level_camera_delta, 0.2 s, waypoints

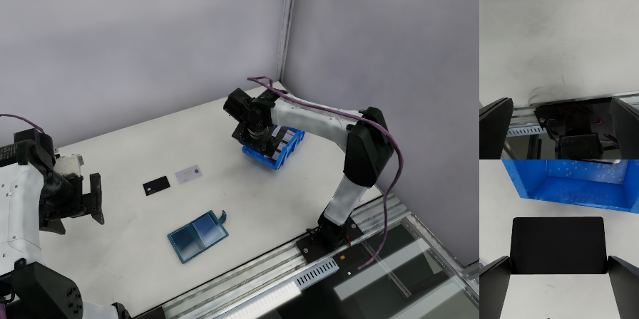R 48 661 576, 12 84 53, 86 18 -48, 85. L -381 615 290, -4 99 16, 96 -1 27, 87. Camera 815, 0 79 62, 100 0 0

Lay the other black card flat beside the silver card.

R473502503514473493497 L500500500500500500501
